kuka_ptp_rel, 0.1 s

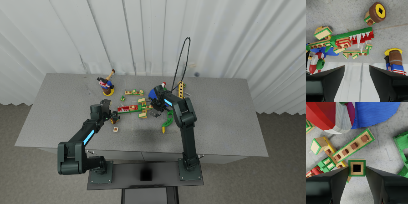R joints 19 123 81 -33 -8 -127, 406 -80 93, 13 23 -96, -53 -81 -26, 31. L joints 0 77 33 -3 18 9, 337 208 191, 61 -29 -74, 30 95 -12, 48. Camera -93 -45 1137, 46 -1 -89, -3 -100 -1

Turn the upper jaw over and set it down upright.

R: PTP_REL {A1 -1.10, A2 0.25, A3 1.47, A4 -1.73, A5 -4.76, A6 6.56}
R: GRIP(15.0)
L: PTP_REL {A1 -0.30, A2 1.66, A3 -2.16, A4 7.35, A5 2.99, A6 -9.60}
L: GRIP(49.2)
